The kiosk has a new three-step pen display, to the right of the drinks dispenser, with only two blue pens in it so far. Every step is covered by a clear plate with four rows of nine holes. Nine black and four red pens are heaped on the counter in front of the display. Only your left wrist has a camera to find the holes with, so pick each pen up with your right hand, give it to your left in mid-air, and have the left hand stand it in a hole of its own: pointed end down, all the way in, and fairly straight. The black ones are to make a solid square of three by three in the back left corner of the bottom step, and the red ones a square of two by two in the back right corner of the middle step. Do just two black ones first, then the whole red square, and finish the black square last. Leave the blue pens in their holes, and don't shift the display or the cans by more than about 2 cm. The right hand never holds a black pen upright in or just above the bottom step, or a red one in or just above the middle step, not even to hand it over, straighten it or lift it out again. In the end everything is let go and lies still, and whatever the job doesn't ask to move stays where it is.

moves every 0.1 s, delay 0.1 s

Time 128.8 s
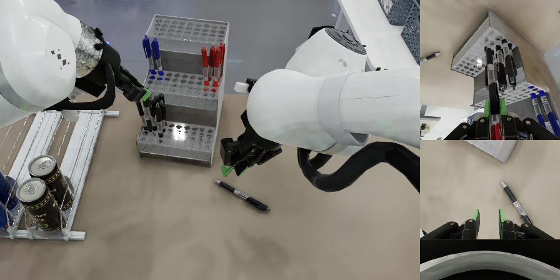C549 R519657362463593499584535541029e596543271 L474631394547581535441500581015e410543266

R514532507510461476500
R512530506506470480500
R508526505503478485500
R505517503501488492500
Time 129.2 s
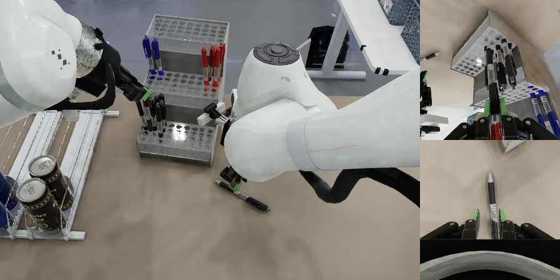C549 R525670363494600500558504581029e592547280 L474631394547581535441500581015e410543266

R501510503501496497500
R502503502
hold
hold
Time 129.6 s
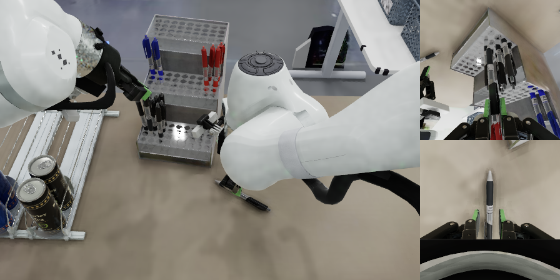C549 R526674364499600500552501585029e590548283 L474631394548580536441499581015e410543266

hold
hold
R500502501 L500500501
R500503501 L501501502
R500506501 L502502504501500501490
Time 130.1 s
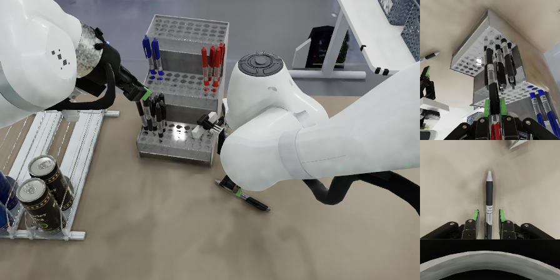C549 R526674364499600501552500585029e590548283 L474631394548580536441499581015e410543266

R501507501 L503502506502500502490
R500506501 L502502504
R500506501 L501503502
R499507501 L500504502
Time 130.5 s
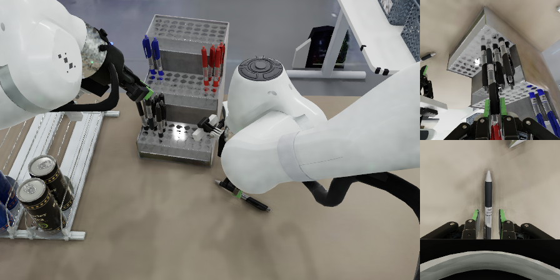C549 R526676364499600501552500585029e590549285 L475632396546581537441497581015e411543268

R500507501 L501505502
R500506501 L501505501
R500505500 L501506501
R499505500 L501506500
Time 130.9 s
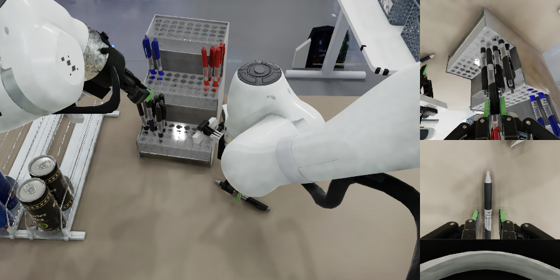C549 R526679364499600500552500585029e589550286 L475634396546581537441497580015e411543269

R499504500500500501472 L501507500
R500502501500500501472 L501506500
R500502500500500500475 L500506501
R500501500500500500485 L501505501
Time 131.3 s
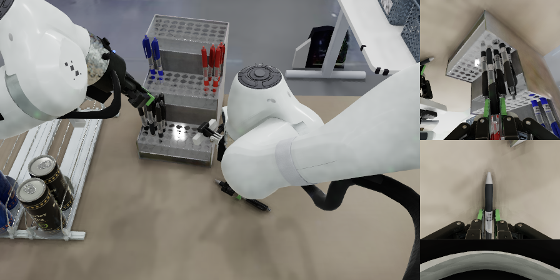C549 R526680364498600501552500585013e589550286 L475637396546581537441497580015e412544270

R500501500500500500491 L501505501
R500501500500500500491 L501503500
R500501500500500500491 L500502500
hold
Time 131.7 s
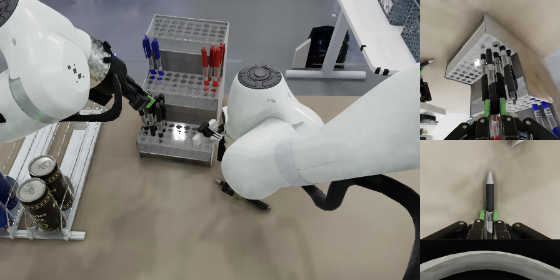C549 R526680364498600501552500585010e589550286 L475638396546581537441497580015e412544271

hold
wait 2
R500496500 L500500500501500500514
R500491500 L500500500501500500506
R496478499499508505491 L500500500500500500506
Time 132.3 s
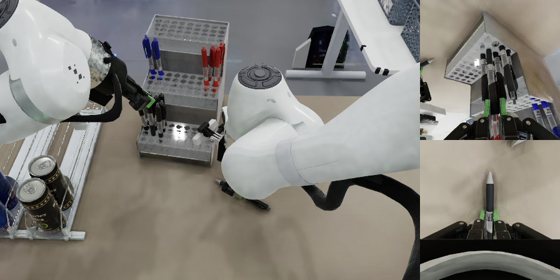C549 R526680364498600501552500585010e589550286 L475638396546580538441496580018e412544271

R493467497498515509491
R489463495495525516491 L499497499
R485466493492535522491 L498494498
R482469494489537525491 L497485493500500500514
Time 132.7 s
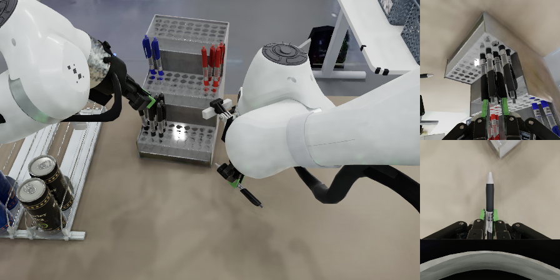C549 R521667364481598499575515564010e592546279 L475637396546580538441496580020e412544270

R482471493487536524491 L495478489500500500514
R479471493483534524491 L501474479499502500511
R480471494481533524491 L506476471499503500500
R480471494476531525491 L513477465499504500500
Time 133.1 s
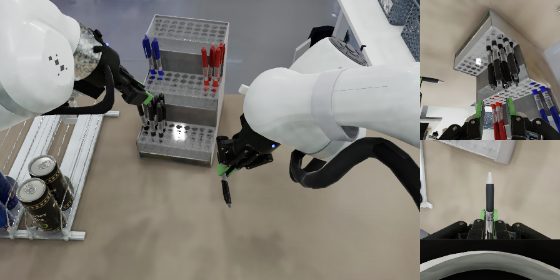C549 R513655362447585499584553509010e596543272 L475628390547580536442497582034e409542262

R480470493473530526491 L515478462499504501500
R480471494469528527491 L516477462499504501500
R480471494466526528491 L515477462499504500500
R479472494463521528491 L515478462499504500500
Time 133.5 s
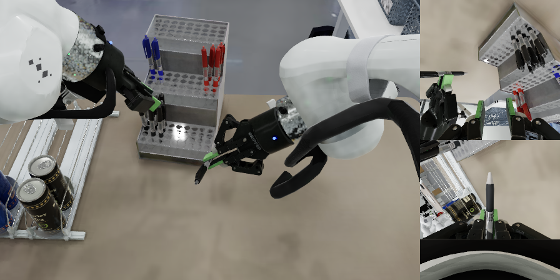C549 R505644360419558498550568446010e598543271 L482618374549581532448498585034e404541248

R479473496461518528491 L515477462499504500500
R480474497460514527491 L515479465499504500500
R480474496460511527491 L513481468499504500500
R484478496467506522491 L508488479
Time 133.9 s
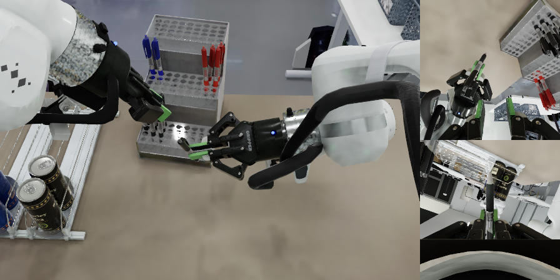C549 R497634358402520498508531405010e598544276 L489608359551581528453499589034e401542237

R488484498475503517491 L505493488
R493488500488501509491 L501499497
R497492500497501504491
R499493501
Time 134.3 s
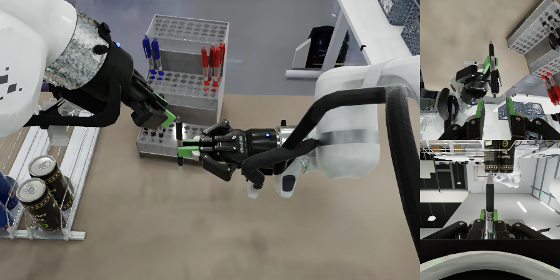C549 R493630357400500500500501400010e597546282 L490605354551581527454499589034e399543234

R499494500
R499495500
R499495500
R500496500
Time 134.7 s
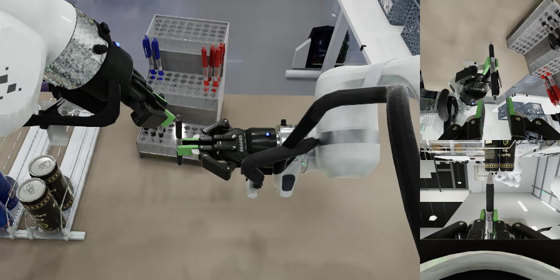C549 R493629358400500500500500400010e597546281 L490605354551581527454499589034e399543234

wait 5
L503504501
L505507503499501501500
L509514506
L512518509500500501500
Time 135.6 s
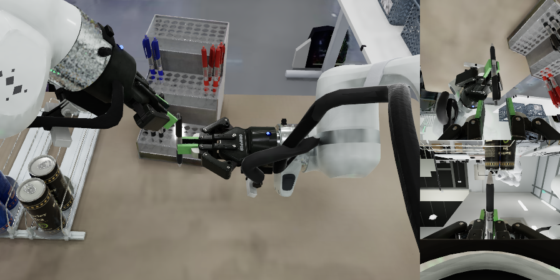C549 R493628358400499500500501400010e597546281 L492607355551582526455500589034e400542235

L511517507
L509513505
L504505502500500500466
L503503501500500500466
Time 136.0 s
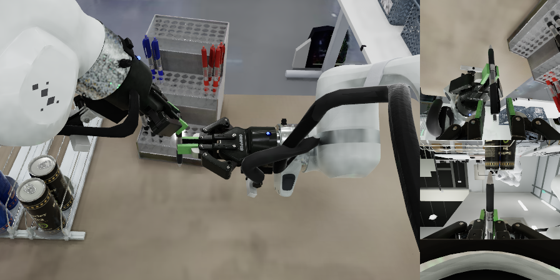C549 R493628358400499500500501400010e597546281 L495613357550582526455499589032e403541240

L501500501501500500469
R500499500 L501500501501500500479
R500498501500500500521 L501499500500500500485
R500498500500500500521 L501498500500500500485
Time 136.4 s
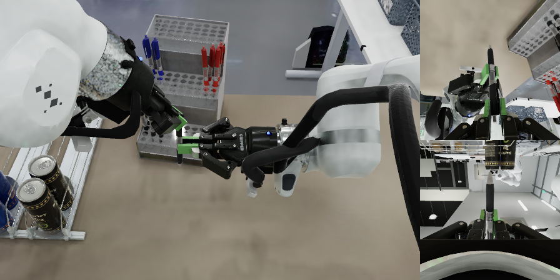C549 R493628358400499500500501400010e597546281 L495613358550582527455498589015e403541241

R506497500500500500521 L500498500500500500485
R513498500500500500510 L499498501
R530500498 L490502508500499500490
R542500496 L482506515500497500490
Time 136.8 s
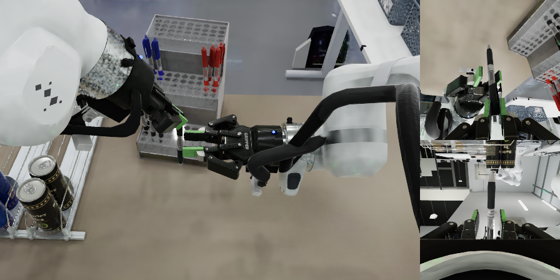C549 R497627358400499501499501400031e598545279 L495613358550582527454499589014e403541241

R554500492 L468514527500496499490
R558499489 L461518535500495498490
R553500489 L455521540501494498490
R545500490 L456520539501494499490
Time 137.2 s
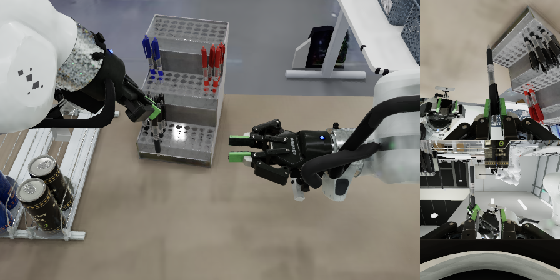C549 R519627355400499501499501400031e603543274 L480619370549582530448500585014e403541245

R525501493 L464519537501494499490
R511500496 L469518537501495499490
L489515534
L504513531500499499490
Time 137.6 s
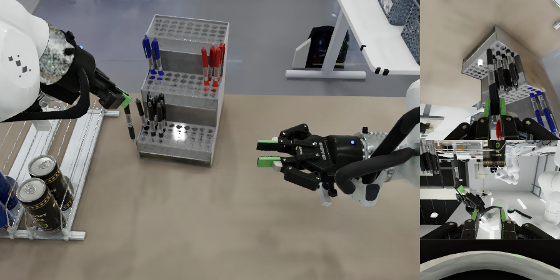C549 R528627353400499501499501400031e606542271 L466627385547581535441499581014e405541255

L513508525
L510506519
L505502509
L502500504
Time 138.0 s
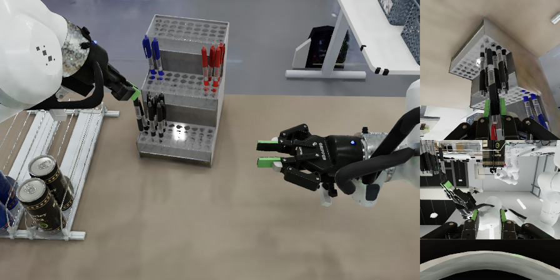C549 R528627353400499500500501400031e606542271 L469631394547581535441500580014e408542265

hold
hold
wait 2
L501501502
L502501503501500501490
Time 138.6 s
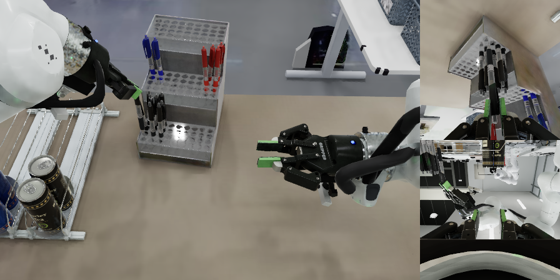C549 R528627353400499500500501400031e606542271 L469631395548581535441500580014e409542266

L502502504
L502503504502500501490
L501505504
L501507502
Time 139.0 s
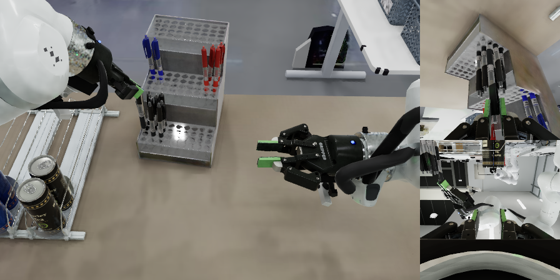C549 R528627353400499500500501400031e606542271 L470632397547580537441498581014e410543267

L500504500
L500504500
L500505499
L500507500
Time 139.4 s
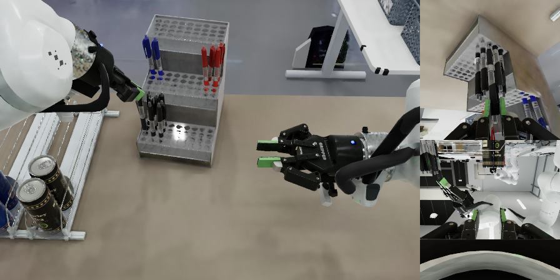C549 R528627353400499500500501400031e606542271 L470634397547580537441498581014e410543268

L501506500
L501506500
L500506500
L500506500
